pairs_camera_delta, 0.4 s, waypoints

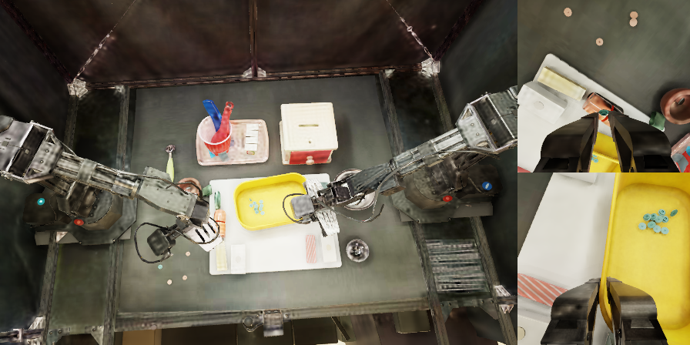R 110 129 941, -53 45 72, -32 -89 32, 5. L -139 141 881, -2 35 93, -62 -74 27, 9. Camera 976, -1 -36 -93

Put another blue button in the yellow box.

R: position x=+0 y=+0 z=+0 rotation rx=+0.0 ry=+0.0 rz=-0.1 grip=-5 | L: position x=+94 y=-49 z=+27 rotation rx=+0.1 ry=+1.9 rz=+3.8 grip=-9
